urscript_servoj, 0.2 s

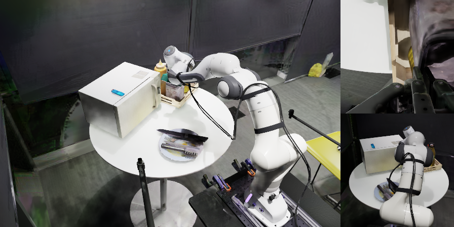R joints -3 45 9 -67 -40 121 85, 819 -54 154, 27 -43 -86, 88 47 4, 7. Camera -372 732 1031, 67 -39 -63, -50 -86 0
servoj([-0.0437, 0.7858, 0.1514, -1.1710, -0.7065, 2.1155, 1.4813])
rq_move(233)

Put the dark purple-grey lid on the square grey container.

servoj([-0.0438, 0.7944, 0.1541, -1.1638, -0.7013, 2.1052, 1.4753])
rq_move(255)
